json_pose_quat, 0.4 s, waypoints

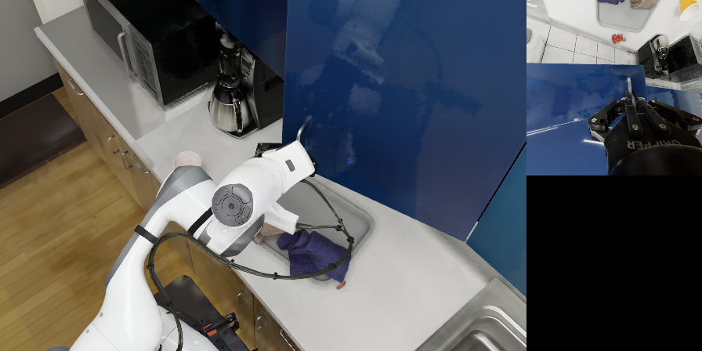R 408 58 668, 74 35 -58, -43 90 -1, 8. Camera -109 -461 1658, 35 43 -83, 77 -63 0
{"arm": {"position": [0.408, 0.058, 0.668], "rotation": [0.449, -0.199, 0.866, 0.097], "gripper": 0.008}}

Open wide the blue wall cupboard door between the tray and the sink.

{"arm": {"position": [0.301, -0.016, 0.667], "rotation": [0.446, -0.287, 0.834, 0.151], "gripper": 0.000}}
